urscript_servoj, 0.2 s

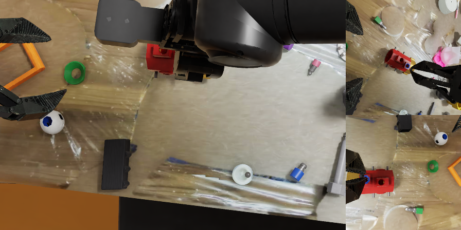R joints -69 -37 103 -115 -60 52 -2, 296 -15 94, 4 37 -93, 99 -10 0, 8. L joints -17 77 -53 -135 40 37 -13, 280 150 151, 19 -54 -82, -94 -34 0, 77. Camera 146 -210 901, 8 25 -96, 2 -97 -25
servoj([-1.2004, -0.6416, 1.7922, -2.0118, -1.0411, 0.9082, -0.0327]) # right
rq_move(235) # right
servoj([-0.2998, 1.3481, -0.9209, -2.3587, 0.6935, 0.6538, -0.2331]) # left
rq_move(49) # left

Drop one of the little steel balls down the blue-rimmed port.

servoj([-1.1989, -0.6335, 1.7952, -1.9870, -1.0276, 0.8925, -0.0164]) # right
rq_move(255) # right
rq_move(47) # left
